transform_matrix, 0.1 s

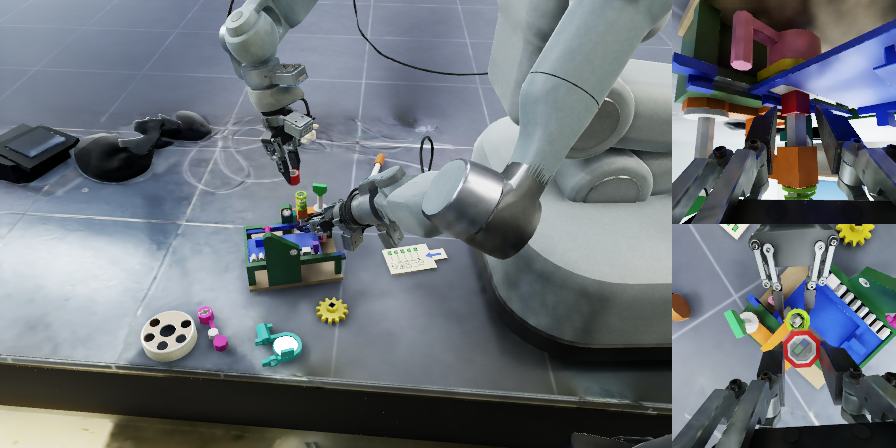R 445 -65 208, -20 14 -97, 56 83 0, 27. L 424 -50 84, 65 -46 -60, 58 81 1, 30. Camera 368 863 873, -1 -76 -65, -100 2 0
right matrix: -0.802 0.564 -0.197 0.445 0.547 0.826 0.136 -0.065 0.240 0.001 -0.971 0.208; gripper: 0.027
left matrix: -0.487 0.580 0.653 0.424 0.352 0.815 -0.460 -0.050 -0.799 0.006 -0.601 0.084; gripper: 0.030

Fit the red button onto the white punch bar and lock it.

right matrix: -0.802 0.565 -0.196 0.445 0.548 0.825 0.135 -0.065 0.238 0.001 -0.971 0.208; gripper: 0.000
left matrix: -0.488 0.580 0.653 0.424 0.353 0.815 -0.460 -0.050 -0.798 0.006 -0.602 0.084; gripper: 0.025
